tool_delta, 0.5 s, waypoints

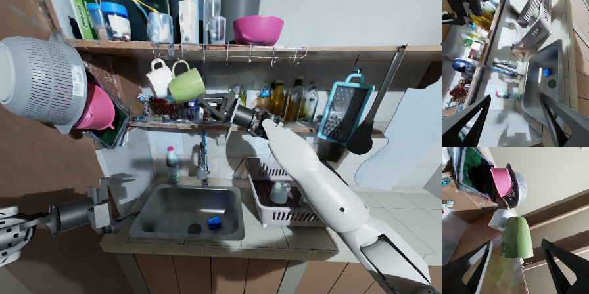R -51 77 443, -93 -35 -4, 16 -32 -93, 89. L -240 321 327, 65 27 71, 16 87 -47, 89. Base. Camera 742, 1 44 90, 100 -1 0

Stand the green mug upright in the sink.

R476499531500500500497 L500500500500501501501 B500500500
